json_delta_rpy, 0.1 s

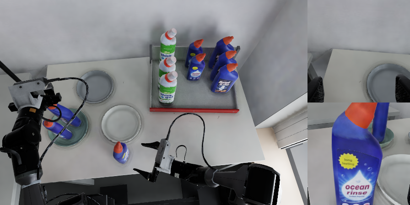R 148 50 135, 35 90 -26, 93 -36 0, 93. L 354 353 346, 87 14 -47, 16 -99 0, 65. Camera 18 12 974, 39 -3 -92, -8 -100 0

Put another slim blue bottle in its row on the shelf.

{"right": {"position": {"x": -0.2, "y": 0.3, "z": 0.1}, "rotation": {"roll": 0.2, "pitch": 0.0, "yaw": 0.0}, "grip": 1.00}, "left": {"grip": 0.71}}
